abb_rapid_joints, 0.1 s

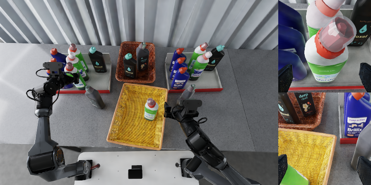R joints 44 56 -60 -34 57 53, 258 -186 252, 82 14 -56, 6 -98 -17, 91. L joints 11 92 -84 -15 42 18, 446 348 221, 75 -1 -66, -2 -100 0, 90. Camera -4 -8 926, 44 -1 -90, -2 -100 1
T_ROB_R: MoveAbsJ [44.0,56.1,-60.3,-34.2,56.5,52.7], vmax, fine, tool0;
T_ROB_R: g_MoveTo 90.8;
T_ROB_L: MoveAbsJ [11.1,91.8,-84.5,-15.2,42.2,18.5], vmax, fine, tool0;
T_ROB_L: g_MoveTo 90.0;

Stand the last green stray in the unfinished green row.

T_ROB_R: MoveAbsJ [63.7,57.9,-53.5,-47.3,63.1,68.5], vmax, fine, tool0;
T_ROB_R: g_MoveTo 91.0;
T_ROB_L: MoveAbsJ [11.1,91.6,-84.0,-15.3,41.9,19.0], vmax, fine, tool0;
T_ROB_L: g_MoveTo 89.9;
